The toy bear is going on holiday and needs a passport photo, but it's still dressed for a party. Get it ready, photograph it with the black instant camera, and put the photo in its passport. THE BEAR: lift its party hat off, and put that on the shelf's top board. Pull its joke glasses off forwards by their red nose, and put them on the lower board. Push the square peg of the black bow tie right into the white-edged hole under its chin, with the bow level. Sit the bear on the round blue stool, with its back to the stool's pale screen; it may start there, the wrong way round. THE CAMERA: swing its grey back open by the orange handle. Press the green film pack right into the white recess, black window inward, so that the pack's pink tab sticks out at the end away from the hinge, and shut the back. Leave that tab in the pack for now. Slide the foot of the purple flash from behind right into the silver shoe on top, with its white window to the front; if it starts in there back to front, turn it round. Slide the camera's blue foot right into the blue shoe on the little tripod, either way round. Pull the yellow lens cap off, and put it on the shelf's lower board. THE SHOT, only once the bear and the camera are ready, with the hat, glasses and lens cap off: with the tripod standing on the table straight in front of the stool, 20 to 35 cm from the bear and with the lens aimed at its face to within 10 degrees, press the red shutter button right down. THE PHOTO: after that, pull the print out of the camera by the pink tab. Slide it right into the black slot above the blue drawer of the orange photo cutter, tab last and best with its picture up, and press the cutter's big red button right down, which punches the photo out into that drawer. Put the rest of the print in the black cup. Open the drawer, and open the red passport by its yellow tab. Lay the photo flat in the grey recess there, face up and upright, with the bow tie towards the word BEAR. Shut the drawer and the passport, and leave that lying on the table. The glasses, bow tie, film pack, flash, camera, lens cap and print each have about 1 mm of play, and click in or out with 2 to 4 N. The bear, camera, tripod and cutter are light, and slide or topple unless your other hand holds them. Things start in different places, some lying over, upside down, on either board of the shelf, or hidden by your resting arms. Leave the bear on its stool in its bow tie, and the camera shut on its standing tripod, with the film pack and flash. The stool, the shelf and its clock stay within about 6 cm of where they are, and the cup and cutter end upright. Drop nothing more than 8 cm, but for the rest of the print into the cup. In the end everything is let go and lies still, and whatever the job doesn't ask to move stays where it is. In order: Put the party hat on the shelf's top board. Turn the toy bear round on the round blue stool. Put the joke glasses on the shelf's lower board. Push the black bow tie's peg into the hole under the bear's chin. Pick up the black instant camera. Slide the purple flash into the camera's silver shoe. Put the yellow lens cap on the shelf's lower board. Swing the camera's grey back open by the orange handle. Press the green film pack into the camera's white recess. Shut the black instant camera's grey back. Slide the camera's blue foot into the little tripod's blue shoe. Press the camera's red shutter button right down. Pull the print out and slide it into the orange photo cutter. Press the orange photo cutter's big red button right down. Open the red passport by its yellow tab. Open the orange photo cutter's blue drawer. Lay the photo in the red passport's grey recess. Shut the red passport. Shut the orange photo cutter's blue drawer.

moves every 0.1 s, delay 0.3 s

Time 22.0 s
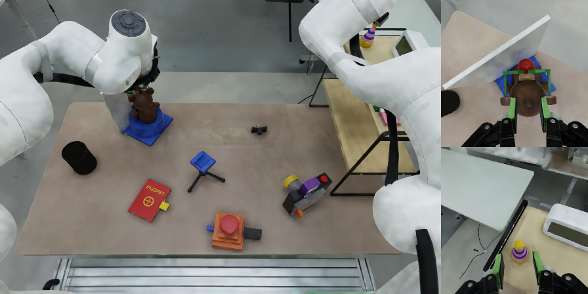C557 R605610425567564537549498413044e583592284 L435666413479591536586500551033e402589279

hold
hold
hold
L499500500501500500467
L499500500501500500467
L500500500500500500469
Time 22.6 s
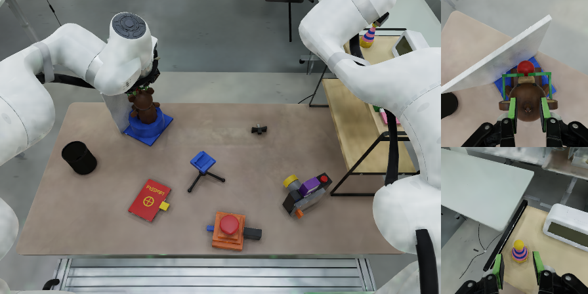C557 R605610425567564537549498413044e583592284 L434668414479591536586500551033e402589280

L500500500500500500478
L500500501500500500487
L501500501500500500490
L501500501500500500490
L501500501500500500490
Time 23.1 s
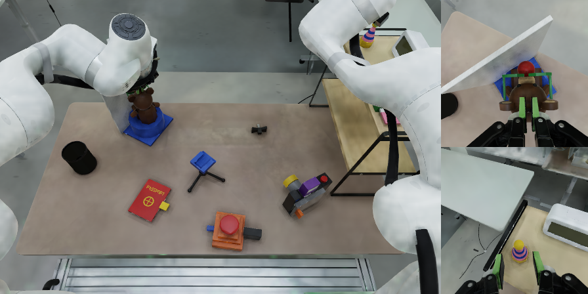C557 R605610425567564537549498413044e583592284 L434668413479591537586499551010e402589280

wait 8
L503490498500502500490
L506479496500503500490
L504480496500510500490
L500490496499516500490
L497501499499518499490
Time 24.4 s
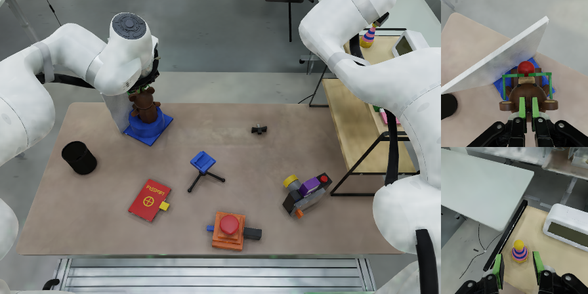C557 R605610425567564537549498413044e583592284 L436665414480591538587499549010e402589279

L496501501500519499490
L498496499501519500490
L498497498500519499490
L497499498500519499490
L498498500500519499490
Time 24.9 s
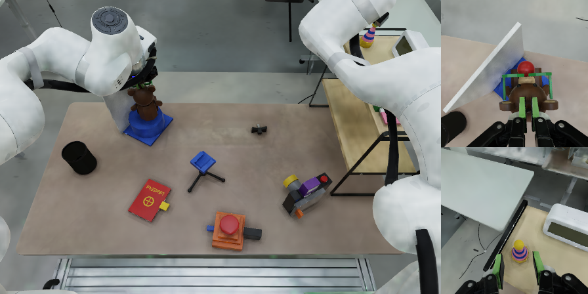C557 R605610425567564537549498413044e583592284 L436662414492591541598500518010e401587275

L498498499501519500490
L499497499500519500490
L497497499500519499490
L497497500500519499490
L498497499500519499490
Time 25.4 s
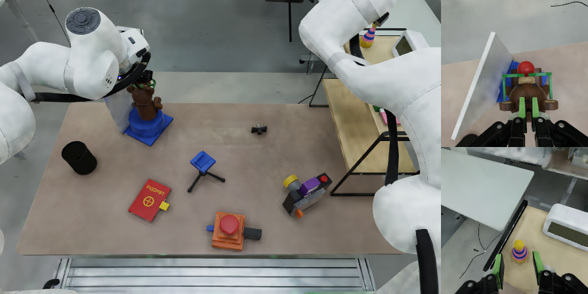C557 R605610425567564537549498413044e583592284 L436662413507591541599500483010e401586273

L499497499500519500490
L498497500500519500490
L498497501500519499490
L498497501500519499490
L498497500500519499490
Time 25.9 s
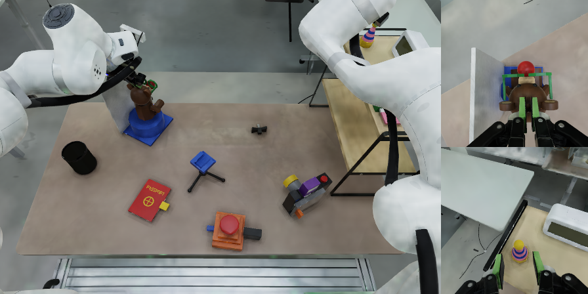C557 R605610425567564537549498413044e583592284 L435661413520591536587501450010e399587274

L499497500500519499490
L499497500500519499490
L498497501500519499490
L499497501500519500490
L499496501500518500490
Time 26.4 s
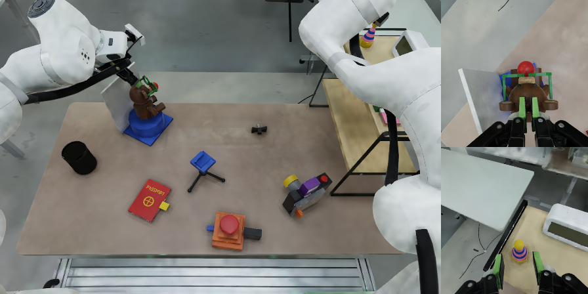C557 R605610425567564537549498413044e583592284 L434661413532591527564500423010e398588278

L499496500500518499490
L498497500500519499490
L497497501500519499490
L498497501500519499490
L499496500499519499490
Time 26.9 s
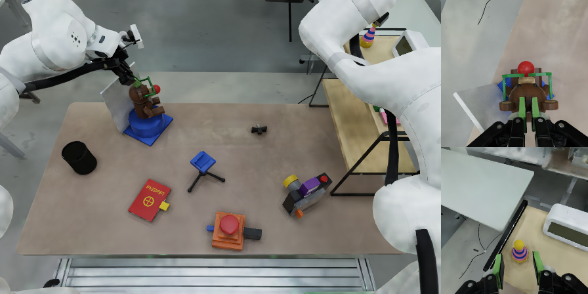C557 R605610425567564537549498413044e583592284 L434661413539591514534500406010e397591285

L498496500499519500490
L498496501500519500490
L498496501500519500490
L498496500500519500490
L498496501500519500490
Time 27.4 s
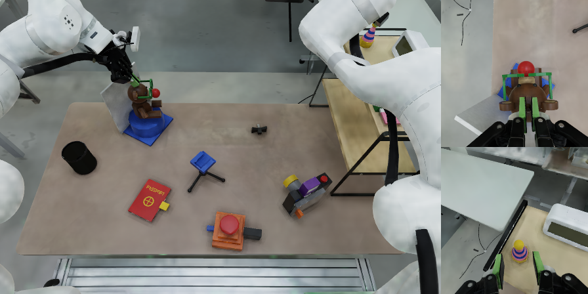C557 R605610425567564537549498413044e583592284 L433660414541591500500500400010e395596295

L498496501500519499490
L497498500500518499490
L497498500500516500490
L498501500500513500490
L499503500500511500490
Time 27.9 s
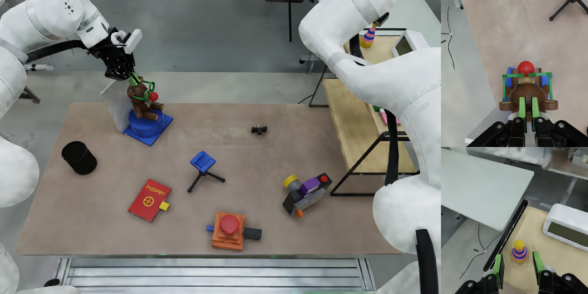C557 R605610425567564537549498413044e583592284 L432660414539591485466500406010e394603305

L499508500500506500490
L500508500
L500506499500501500490
L500505499
L499505499
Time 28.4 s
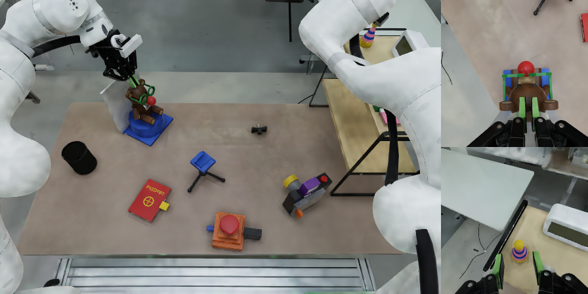C557 R605610425567564537549498413044e583592284 L432664414536591479452499412010e394608310

L500506500
L499506500
L499504500
hold
hold
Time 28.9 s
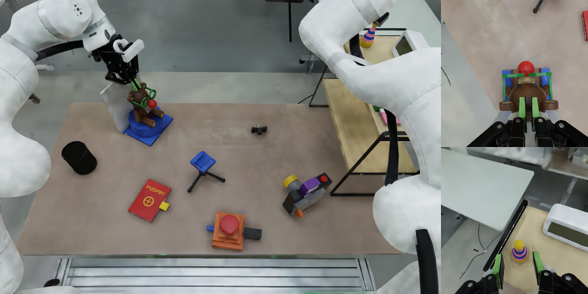C557 R605610425567564537549498413044e583592284 L432668414536591479451499413010e394608310

hold
hold
hold
hold
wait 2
R486506498500494500506
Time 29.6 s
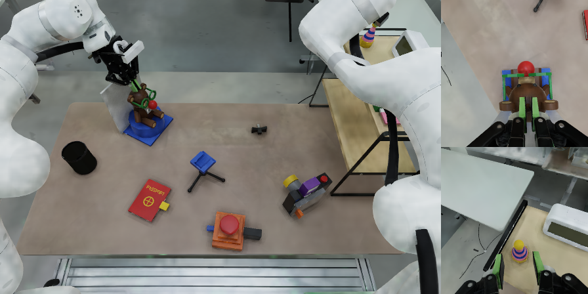C557 R605610425567564537549498413044e583591282 L432668414536591479451499413010e394608310

R472512496500489500506
R465515493500487501500
R469514493500488500500
R470513496500487500500
R468515495500487500500
R469514494500487500500
R469513494500487500500
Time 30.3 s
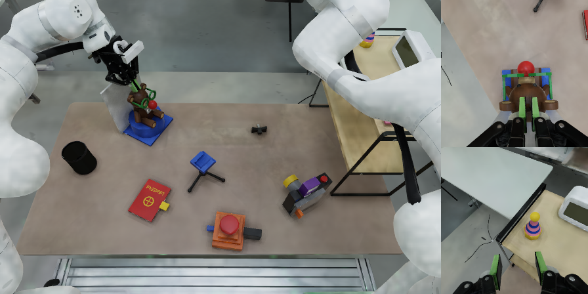C557 R588617423558565550567497426050e587588276 L432668414536591479451499413010e394608310

R468513494500487500500
R468513494500487500500
R468513494500487500500
R468514494500487500500
R468513494500487500500
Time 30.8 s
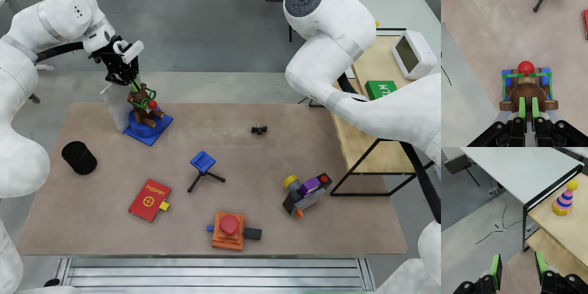C557 R571624421544566561582497443050e590586271 L432668414536591479451499413010e394608310

R467513494500487500500
R468513494500487501500
R468513494500487501500
R468514494500487501500
R467514493499487500500
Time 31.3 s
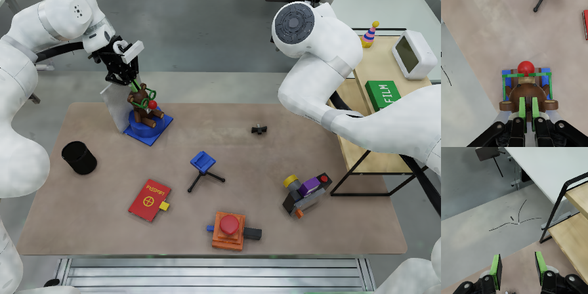C557 R554631419529566569593497464050e591585268 L432668414536591479451499413010e394608310

R466514493499487500500
R467513494499488501500
R467514495500488501500
R467514495500487500500
R466514494499486500500
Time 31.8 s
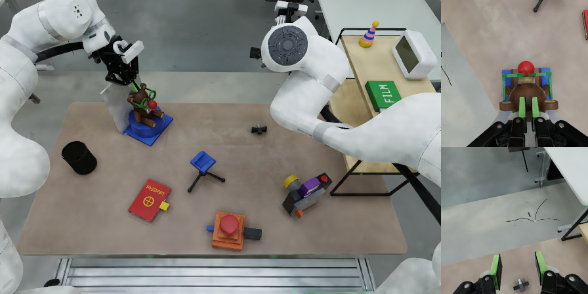C557 R537638416512567573599497487050e590585268 L432668414536591479451499413010e394608310

R466514494499487501500
R466514494499487501500
R466514494500487500500
R467514494499487500500
R467513494499487501500
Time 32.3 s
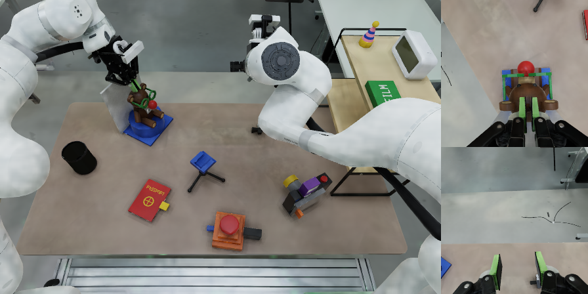C557 R520645414495567574599497510050e586586271 L432668414536591479451499413009e394608310

R466514494499487501500
R466514494499487501500
R466514494499487500500
R466512495500487501500
R467512495500487501500
